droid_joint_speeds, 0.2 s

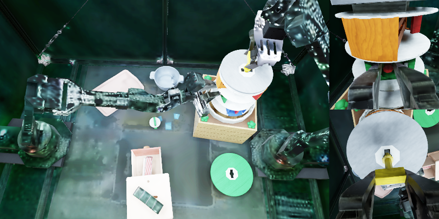R joints -39 -7 -28 2 126 147, 157 -249 422, -1 -1 -100, -100 6 1, 42. L joints 10 29 -7 -22 -24 21, 142 -198 276, 30 -96 0, -96 -30 -1, 19. Camera -232 -27 927, 41 2 -91, 5 -100 1

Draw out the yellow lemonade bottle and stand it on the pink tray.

[0.00, 0.00, 0.00, 0.00, 0.00, 0.00, 1.00, 0.00, 0.03, -0.04, -0.01, 0.01, 0.01, 0.68]
